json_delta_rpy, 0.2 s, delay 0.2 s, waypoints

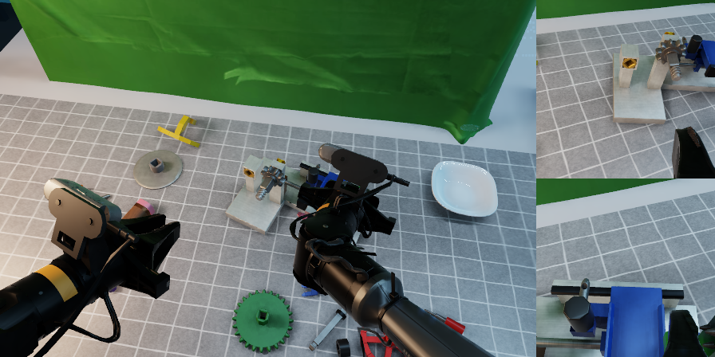R 456 -93 134, 78 -27 -56, -31 -95 2, 24. L 294 160 233, 79 -39 -46, -38 -92 12, 19. Camera 93 -7 661, 57 9 -82, 16 -99 0

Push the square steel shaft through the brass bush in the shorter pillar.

{"right": {"position": {"x": -31.0, "y": -1.4, "z": 25.6}, "rotation": {"roll": -0.1, "pitch": 0.0, "yaw": 0.0}}, "left": {"position": {"x": 5.8, "y": -50.0, "z": -23.5}, "rotation": {"roll": -1.4, "pitch": 0.4, "yaw": -4.4}}}
